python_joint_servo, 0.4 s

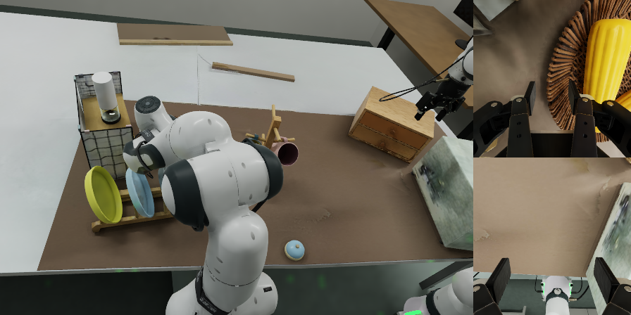R joints 0 -4 2 -91 2 85 0, 512 -344 368, -4 2 -100, 5 -100 -2, 87. L joints 8 8 7 -129 -20 146 -36, 564 545 49, 24 -10 -97, 90 -35 26, 43. Camera -212 522 966, 64 -21 -74, -11 -98 18
right.servo_j([-0.005, -0.065, 0.042, -1.590, 0.031, 1.478, 0.003])
right.gripper.move(0.087)
left.servo_j([0.146, 0.133, 0.121, -2.247, -0.347, 2.552, -0.627])
left.gripper.move(0.043)

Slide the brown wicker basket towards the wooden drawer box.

left.servo_j([0.147, 0.171, 0.107, -2.235, -0.367, 2.582, -0.587])
